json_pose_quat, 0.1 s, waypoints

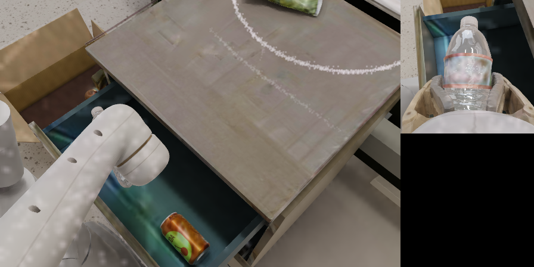R 232 27 -22, 12 57 -82, 98 -18 2, 67. Camera 105 -381 670, 35 37 -86, 73 -69 0
{"arm": {"position": [0.232, 0.027, -0.022], "rotation": [0.189, -0.730, -0.612, -0.238], "gripper": 0.067}}

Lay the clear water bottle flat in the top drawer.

{"arm": {"position": [0.232, 0.027, -0.112], "rotation": [0.212, -0.680, -0.669, -0.214], "gripper": 0.060}}
